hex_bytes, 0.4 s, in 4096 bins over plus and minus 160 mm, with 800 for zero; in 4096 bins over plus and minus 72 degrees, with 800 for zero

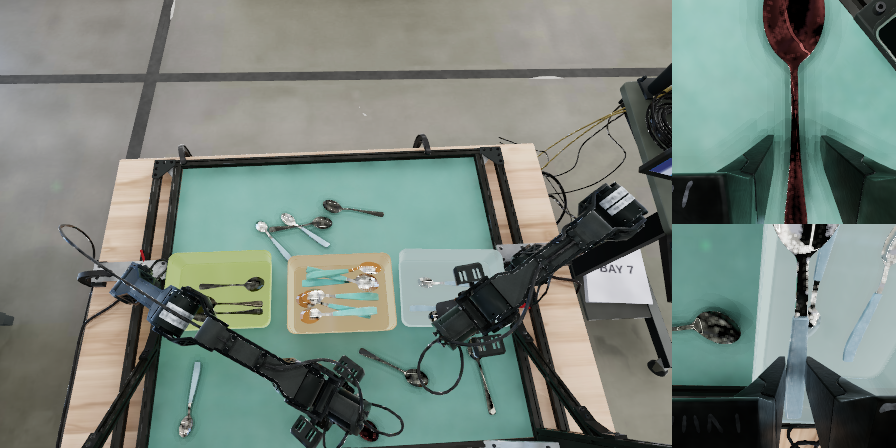R 305 890 169, 18 98 9, -15 -7 99, 12. L -2 973 -25, 23 96 -18, -60 -1 -80, 30. Camera 988, 0 92 40, 100 0 0

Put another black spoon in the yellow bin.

9A3A6CACC8787F58E3FFF8047FF82C80B7FE80FFFF
